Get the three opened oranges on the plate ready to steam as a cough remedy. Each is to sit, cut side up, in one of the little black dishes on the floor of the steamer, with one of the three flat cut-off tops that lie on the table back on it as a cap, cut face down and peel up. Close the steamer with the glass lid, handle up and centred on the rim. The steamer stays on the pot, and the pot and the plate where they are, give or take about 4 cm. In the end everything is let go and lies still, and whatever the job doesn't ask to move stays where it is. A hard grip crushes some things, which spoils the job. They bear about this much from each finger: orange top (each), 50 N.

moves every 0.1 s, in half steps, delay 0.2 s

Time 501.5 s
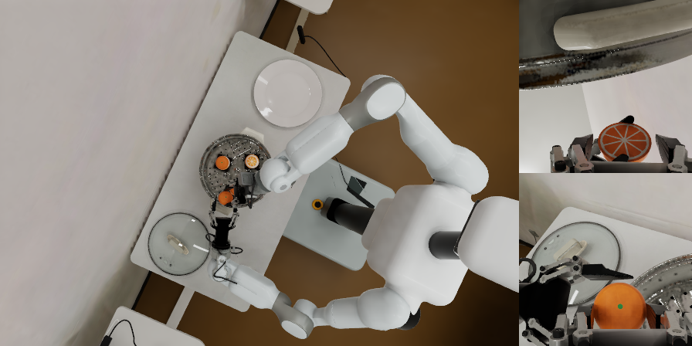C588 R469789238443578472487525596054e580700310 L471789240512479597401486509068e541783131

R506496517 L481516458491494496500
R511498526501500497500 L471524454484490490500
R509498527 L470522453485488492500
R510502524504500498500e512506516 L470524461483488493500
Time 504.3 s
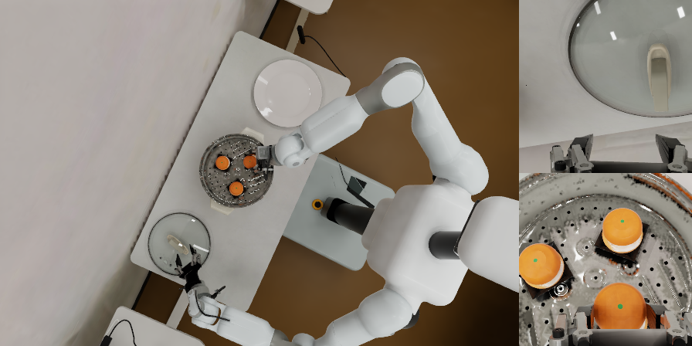C588 R492810274457590494492503600054e590694317 L421830183461576553426508434068e536762113

R506516499 L482516487487490495500
R504518498e489492487 L483520488486488494500
R503518496e488492486 L484518490488490495500e478486520
R502512499 L487514493491494496500e480484514
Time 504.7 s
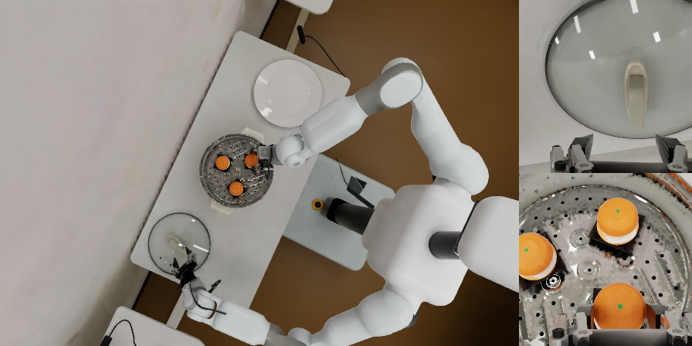C588 R493813274458591494491502600054e589694317 L418834180461582542431504428068e532762117

R500508496 L488512490489494496500
R500510496 L489512496492494497500
R500512496 L493512504495496498500
R501512497 L492514497494494496500
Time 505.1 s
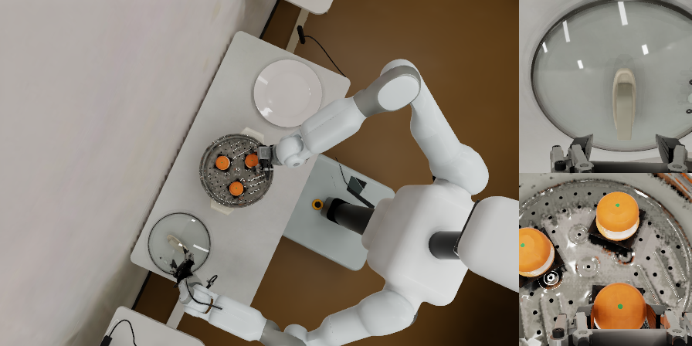C588 R493815274458591495491502600054e588694316 L416837180461585536434502425068e529760121

R501512497 L492512497495494498500e486488512
R500508496 L496506500e491486504
R500504496 L499502494
R500502496 L497498495
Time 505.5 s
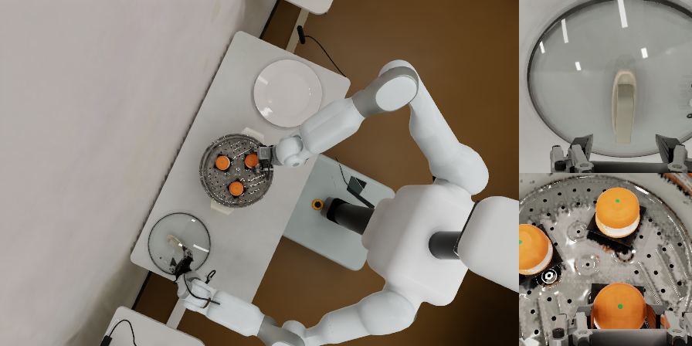C588 R493817274458591495491502600054e587695316 L415839180462587532437501423068e528760123

R500500496 L497496499
R500500496
hold
hold
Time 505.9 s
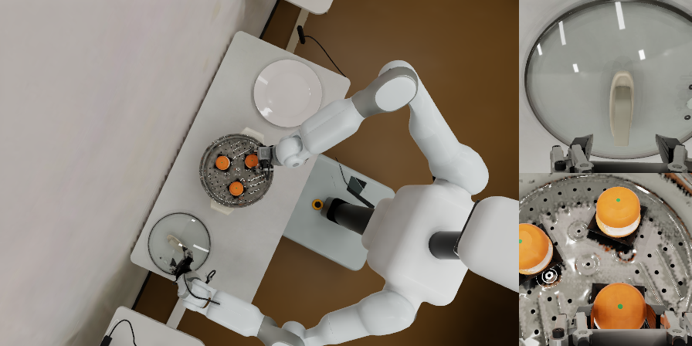C588 R493817274458591495491502600054e587695316 L415839179461587532437500422068e527759123

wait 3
R502500499500500500520 L500500500500502500487
R502500499500500500520 L500500500500502500487
R502500499500500500515 L499502498499500498491
L498502496
hold
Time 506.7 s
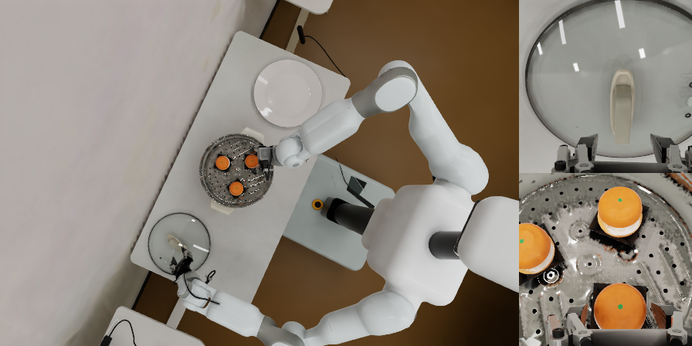C588 R493817274458591495491502600072e587695316 L414839179462587532436500423056e527759123

hold
hold
R504478503 L491522509
R508460503 L483540515500504500500
R506452504 L486544516
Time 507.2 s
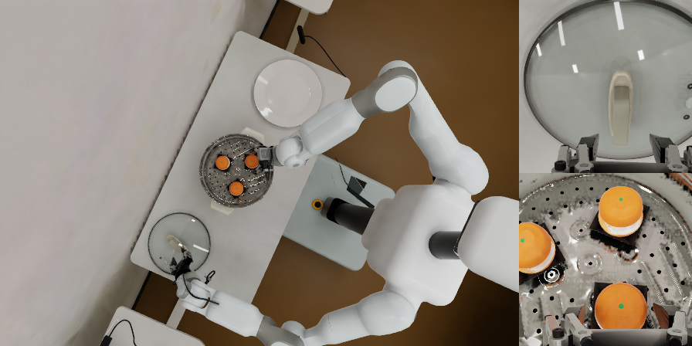C588 R494816274459591495491502600073e588694316 L413840180462587532436500423056e526759125

R504472503 L490524498
R504478503 L492516497
R507478501 L490516503
R503474501e509474491 L493518508
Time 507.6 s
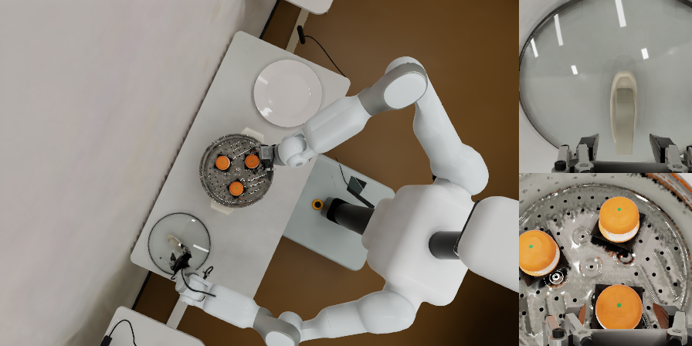C588 R495809274458591495491502600073e591690316 L411846182462587532435500424056e524761131

R503478501e505474488 L493514504e489492514
R503482501 L494512501e490490512
R504484498 L494512496
R504486500 L494512501
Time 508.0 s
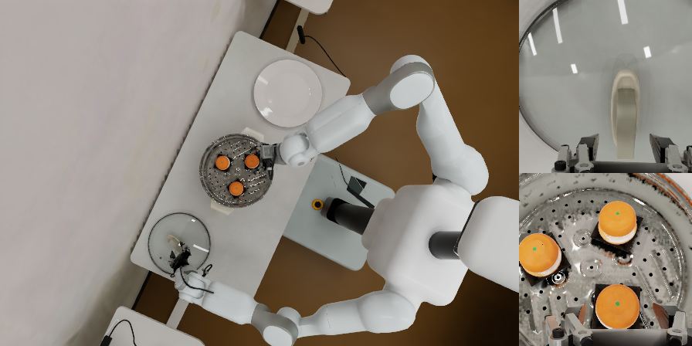C588 R495805274458591495491502600073e592686315 L410849183463587533435501424056e523760135

R503486501 L495510503
R503488501 L496506502
R502492499e500486491 L497502499
Re498490492
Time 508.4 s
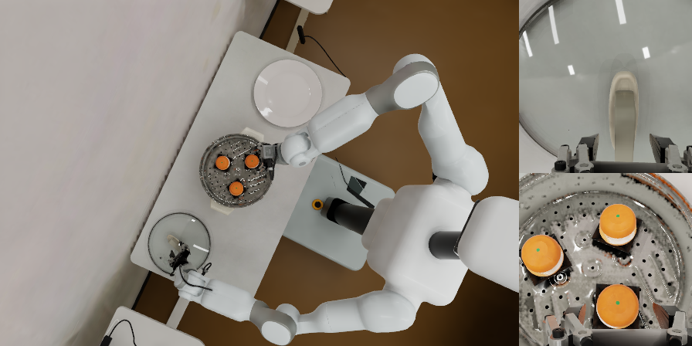C588 R496802274458591495491502600073e593684315 L409852184463587532435500424056e522760137

hold
hold
hold
L500500500500502500460
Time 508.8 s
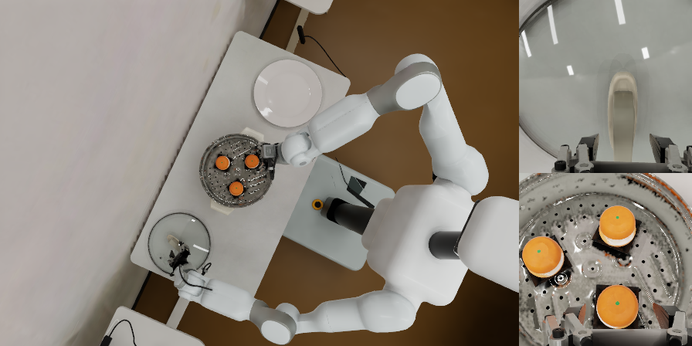C588 R496802274458591495491502600073e594683314 L409851184463587532435500424056e521760138

L500500500500502500460
L499500498500500500460
L500500500500500500474
L500500500500500500481
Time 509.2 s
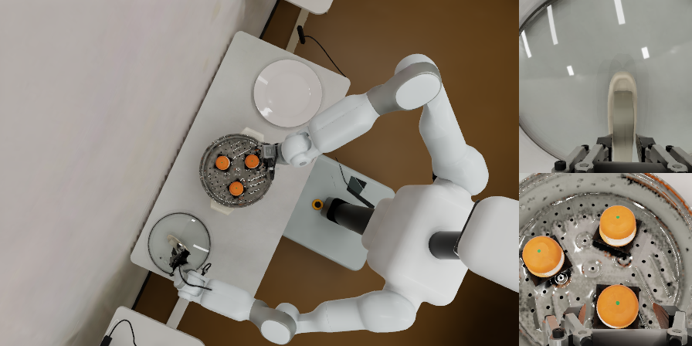C588 R496802274458591495491502600073e594683314 L409851184463587533435501424020e521760138

L500500500500500500481
L500500500500500500481
R496498509500502500500 L501470502
R492494515501504502500 L502440504500504500490
R489490519499506503500 L496416509502506504490
R489488532498508505500 L495408521504512504490
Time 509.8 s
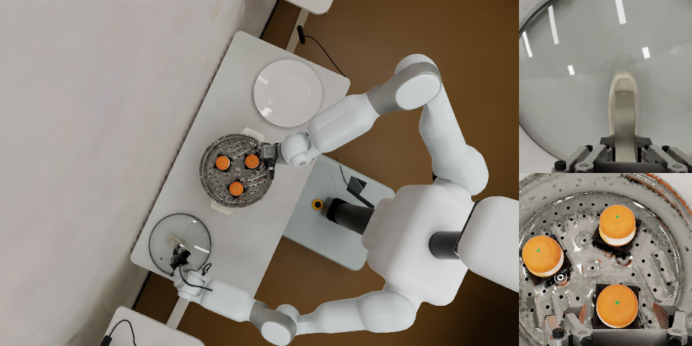C588 R496802275458591495492502600073e594683315 L411849183465588531434501425020e521758135

R489488546499510507500 L501412529504520503490
R493490548501510506500 L504414527501522502490
R497492535500508504500 L500434518502514504490
R497494535500508504500 L500434518504514503490
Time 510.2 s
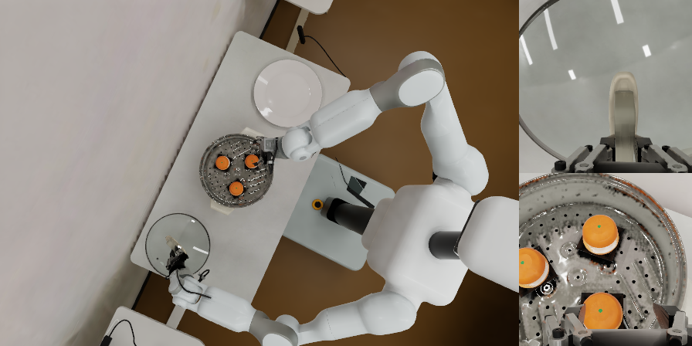C588 R494800281454589497497502600073e596683317 L412833186468588536426501432020e521752130

R499494543500510504500e515496508 L507430519503520501490e488450490
R502494548502510504500e519496511 L501412524502522504490e487442493
R502494535501506502500 L499430516500516504490
R501496533500508504500 L504438521502516504490
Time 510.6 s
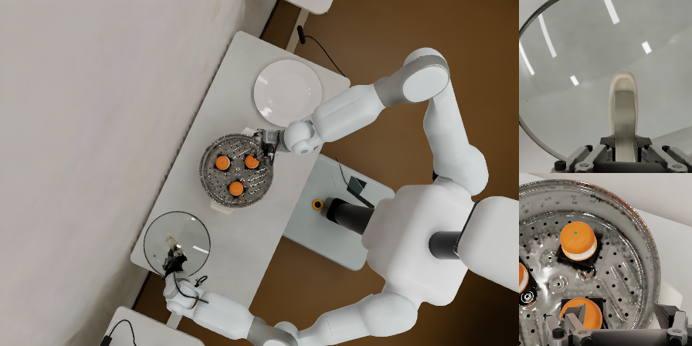C588 R494799289452588500503502600073e600683319 L414820189473587540418500443020e519744128

R502496539500510504500 L512432523503522501490
R504496545502510504500 L509416527503524501490
R502496535502506504500 L501432520502516504490
R504496534499506503500 L508442525502516504490
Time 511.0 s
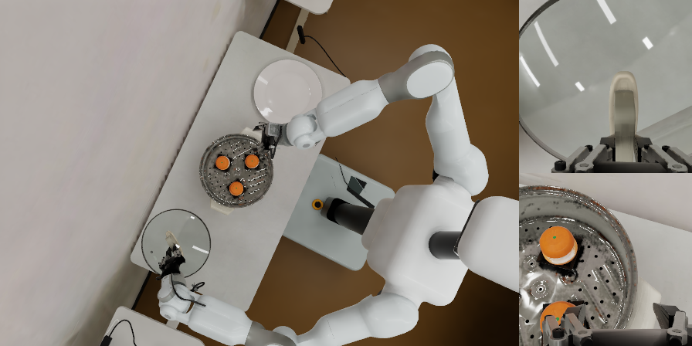C588 R494798295450587503508501600073e602683321 L416809192479588543411501454020e518738128

R503496538499508503500 L522442536503522501490
R503496543500510504500 L526430547503524501490
R501496533502508504500 L516444537501516502490e494464505
R504498531501506502500 L523456542503518501490e496466502
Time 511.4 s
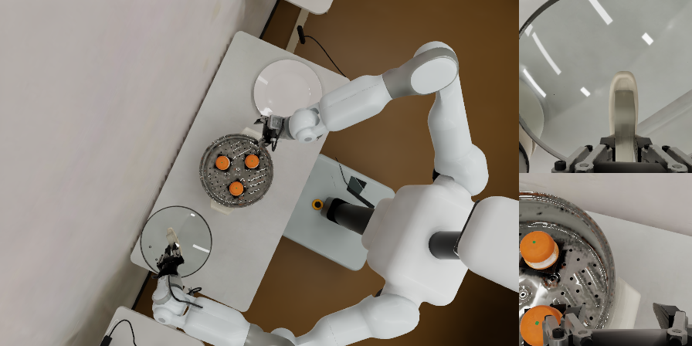C588 R495797301448585505512502599073e605683323 L420800197484588546406501466020e517733129

R504498536500506504500 L534458546501522502490
R505498542500508504500 L542454557503524501490
R505500529501506502500 L528462547504516503490
R504498525501506502500e514512515 L529474546503514501490
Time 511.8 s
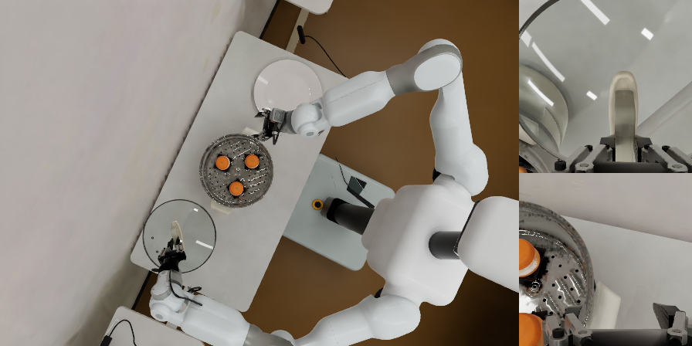C588 R496797308447584508516501599073e608684325 L427793205491587548402501479020e516728130

R504498530501506502500e517514516 L538478550501516502490
R506500530499508503500 L549474563501520502490e498476505
R502500521499506503500 L532476547503514501490e498476505
R504500521 L529484541503514501490
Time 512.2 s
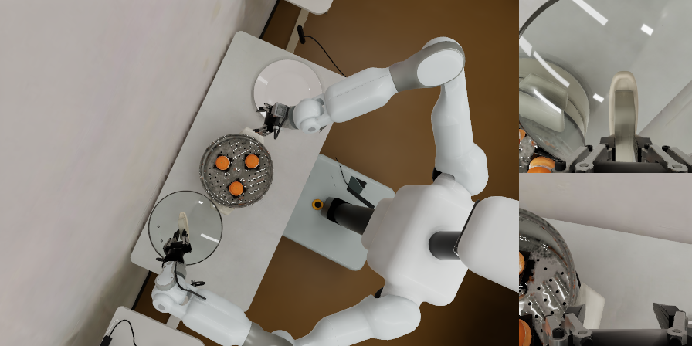C588 R497797312446584510520501598073e610686327 L434790214496587548401501490020e516726131

R505500524501504502500 L537490547501514502490
R504498530501508502500 L552488564503518501490
R501498520 L534486546503512501490
R503498519 L531486540503512501490
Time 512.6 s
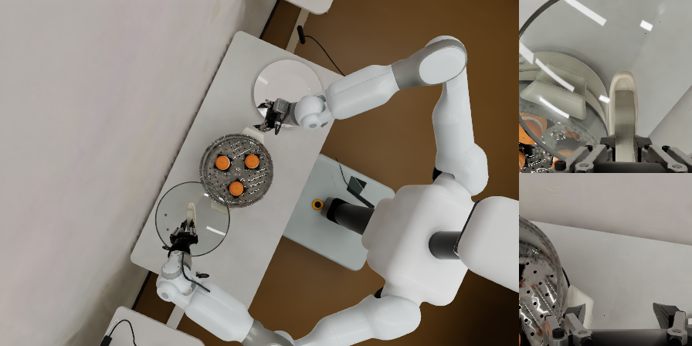C588 R497797316446583512522501597073e612686328 L441790222500587549400501499020e515724132

R504498525502504504500 L537488548503514501490
R503498528502506504500 L550486565503518501490
R504500516 L554486567503518501490e494482519
R502500508e506510508 L551488562503516501490e495482521
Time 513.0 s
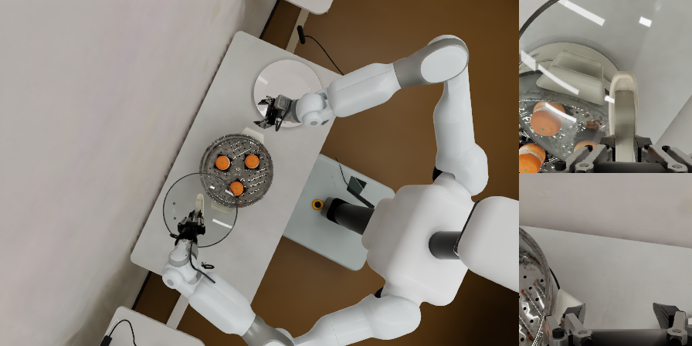C588 R498797319445582513525501597073e613687329 L449790231505587548400501508020e514724135

R500498504e506508508 L545488556501516502490
L548488556503516501490
L550488560503518501490
R502502504 L547488559503516501490
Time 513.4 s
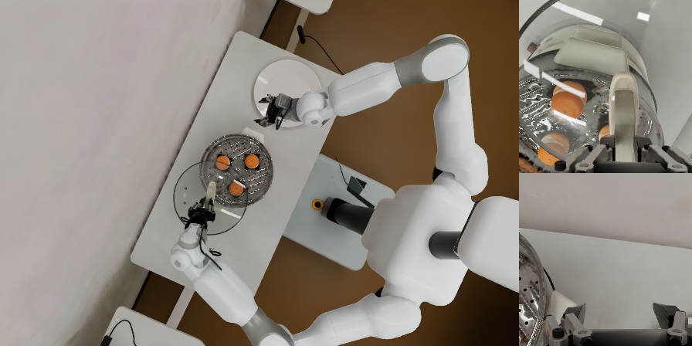C588 R498797320445582514525501597073e614688330 L458790241509587548402501518020e513722139

R502502504 L547488559502516499490
L549488558502516499490
L545488554503516501490
L540490545503514501490e495484527
